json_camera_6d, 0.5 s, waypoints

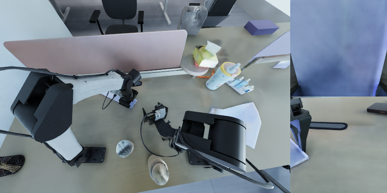R 37 63 559, -39 -73 57, 92 -31 23, 98. L -95 36 609, 2 45 89, 44 -80 40, 68. Camera 578, 1 -44 -90
{"right": {"position": [0.037, 0.063, 0.559], "rotation": [-0.006, -0.612, -0.791, 0.922, -0.310, 0.233], "gripper": 0.098}, "left": {"position": [-0.095, 0.036, 0.609], "rotation": [-0.898, -0.384, 0.216, 0.440, -0.803, 0.401], "gripper": 0.068}}

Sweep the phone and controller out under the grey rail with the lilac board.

{"right": {"position": [0.036, 0.063, 0.558], "rotation": [-0.005, -0.611, -0.791, 0.921, -0.310, 0.234], "gripper": 0.098}, "left": {"position": [-0.138, 0.114, 0.561], "rotation": [-0.950, -0.261, 0.173, 0.311, -0.857, 0.411], "gripper": 0.064}}
